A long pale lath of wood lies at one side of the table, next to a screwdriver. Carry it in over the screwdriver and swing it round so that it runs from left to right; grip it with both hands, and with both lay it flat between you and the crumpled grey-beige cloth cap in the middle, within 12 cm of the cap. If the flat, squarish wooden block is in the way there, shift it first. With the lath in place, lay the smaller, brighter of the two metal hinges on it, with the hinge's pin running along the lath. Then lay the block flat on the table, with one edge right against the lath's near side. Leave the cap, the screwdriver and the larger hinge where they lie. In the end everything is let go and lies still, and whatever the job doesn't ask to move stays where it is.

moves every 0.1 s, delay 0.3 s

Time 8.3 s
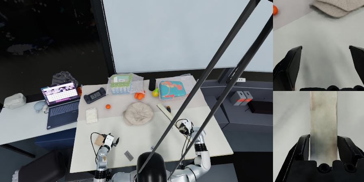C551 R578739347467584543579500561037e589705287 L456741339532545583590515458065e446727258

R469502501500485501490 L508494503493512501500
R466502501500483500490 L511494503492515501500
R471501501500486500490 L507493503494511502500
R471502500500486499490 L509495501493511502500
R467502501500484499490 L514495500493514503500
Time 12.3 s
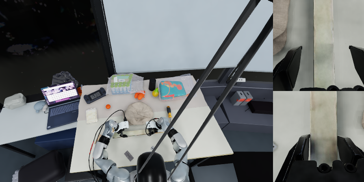C551 R520748347446584493487500599037e562703310 L480738344558581506512499401065e445702296

L500506500
L500512500
L500517500
L500517500
L499513501
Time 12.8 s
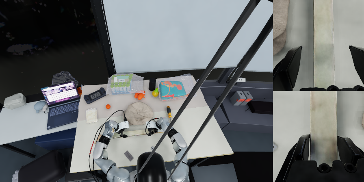C551 R520748347446584493487500599037e562703310 L480740344558581506512499401065e445702296

L499511501
L499511500
L499511500
L499511500
L499508500
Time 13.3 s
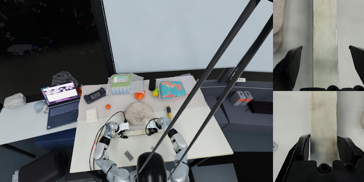C551 R520748347446584493487500599037e562703310 L480745344559580506512498401065e446705296

L499506499e499497500
L499504499e498496500
L500503498500500501460
L501501499500500500460
L500500500500500500471
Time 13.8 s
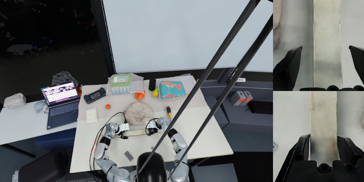C551 R520748347446584493487500599037e562703310 L480748344558581506512499401065e446706296

L501500500500500500485
L501500500500500500485
L500500500500500500485
L501499500
hold
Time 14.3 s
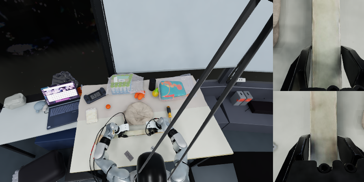C551 R520748347446584493487500599037e562703310 L480748344558581506512499401038e446705296

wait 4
R499505500 L500504500
R500510500 L500509500
R500517500 L500516500
R500522499 L501520500
R500518499 L501516500
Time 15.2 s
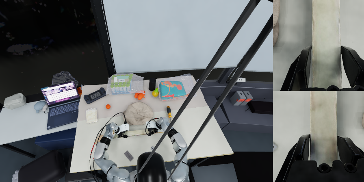C551 R520749347445583493487500599037e562704310 L479749344558581507513499401038e446705296

R500515500 L501514500
R500514499 L501513500
R500515498 L501514499
R500513498 L501512499
R500512499 L501511499
